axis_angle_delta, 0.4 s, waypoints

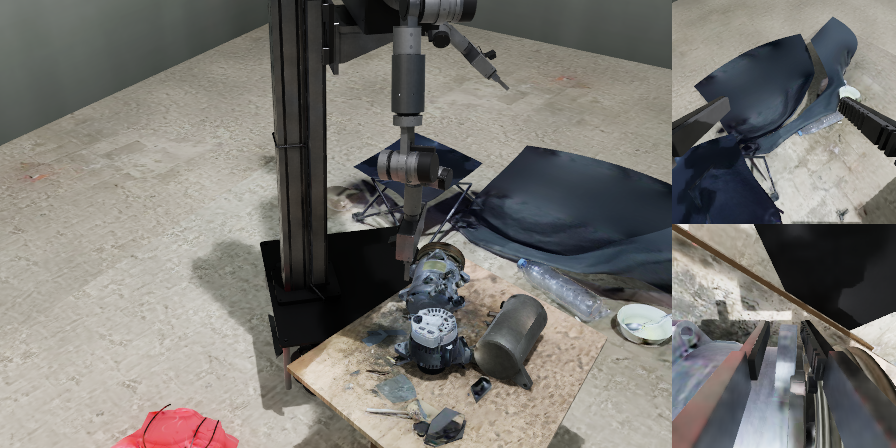R 98 -258 64, 0 -1 -100, 45 89 -1, 26. L 586 399 285, 73 2 -68, 1 -100 -3, 92. Base. Camera -393 -1743 1281, 16 81 -56, 98 -20 0

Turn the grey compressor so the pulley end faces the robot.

right position: 0.3 -0.1 0.0; rotation: 0.21 -0.21 -0.95 0.3; gripper: 2.6
left position: 0.0 0.0 0.0
base: 0.0 0.0 0.0
